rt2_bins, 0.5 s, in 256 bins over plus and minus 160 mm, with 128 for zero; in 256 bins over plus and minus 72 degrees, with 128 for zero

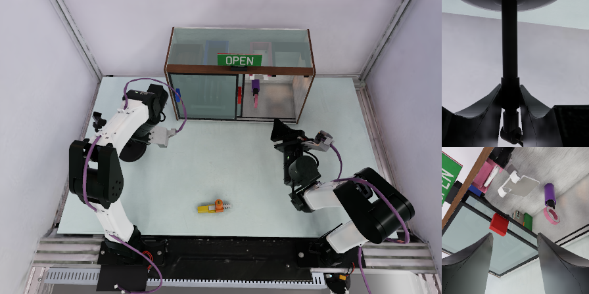R 358 -163 204, 98 -5 17, 11 -62 -78, 46. L 340 363 167, 12 58 -81, -99 1 -14, 18. Camera -169 6 955, 51 2 -86, 2 -100 -2

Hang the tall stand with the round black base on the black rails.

0 129 127 128 128 128 128 118 114 64 141 78 111 147 255
